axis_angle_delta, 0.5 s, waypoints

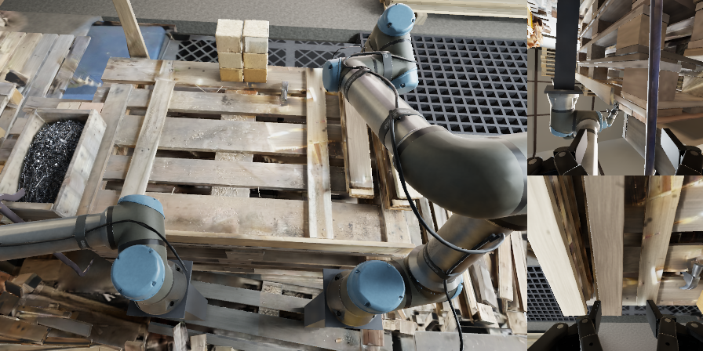R 657 -298 250, 38 -2 -93, 0 100 -2, 57. L 38 819 -36, 43 -90 -3, 89 44 -12, 87. Camera -141 -6 988, 48 0 -88, 5 -100 2

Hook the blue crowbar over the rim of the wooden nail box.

done
